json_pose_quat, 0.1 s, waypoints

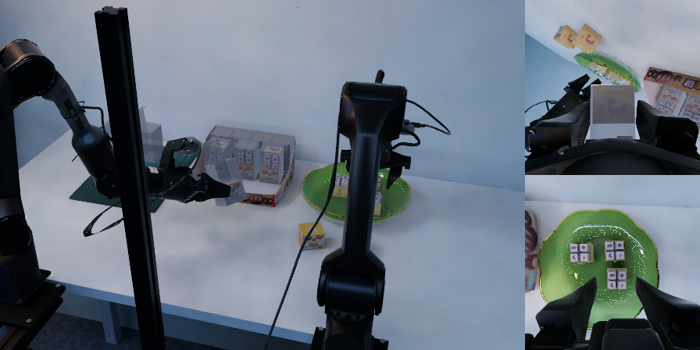R 461 -282 79, 32 1 -95, 4 -100 0, 61. L 265 8 125, 58 -72 -38, 55 69 -47, 47. Camera -732 -358 803, 82 23 -52, 26 -96 0
{"right": {"position": [0.461, -0.282, 0.079], "rotation": [0.002, -0.987, -0.019, -0.161], "gripper": 0.061}, "left": {"position": [0.265, 0.008, 0.125], "rotation": [0.420, 0.149, 0.819, -0.362], "gripper": 0.047}}

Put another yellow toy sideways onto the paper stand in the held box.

{"right": {"position": [0.472, -0.284, 0.041], "rotation": [0.005, -0.986, -0.026, -0.163], "gripper": 0.062}, "left": {"position": [0.264, 0.009, 0.124], "rotation": [0.421, 0.152, 0.818, -0.361], "gripper": 0.037}}
